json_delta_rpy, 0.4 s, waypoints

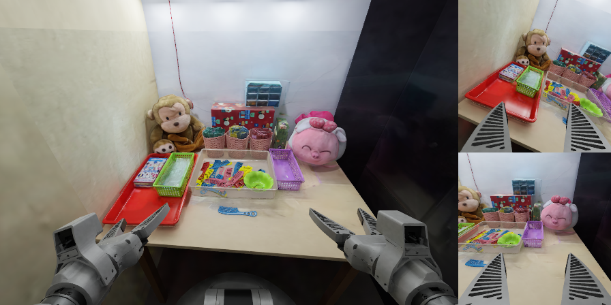R 216 -256 205, 94 1 -35, 1 -100 0, 119. L 209 256 196, 93 0 -37, 13 -93 33, 119. Base. Camera -116 24 608, 84 1 -54, 1 -100 0

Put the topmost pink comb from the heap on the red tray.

{"right": {"position": {"x": 0.2, "y": 0.0, "z": 0.1}}, "left": {"position": {"x": 0.1, "y": 0.0, "z": -0.1}}, "base": {"forward": 17.8, "left": -8.1, "turn_left": 0.1}}
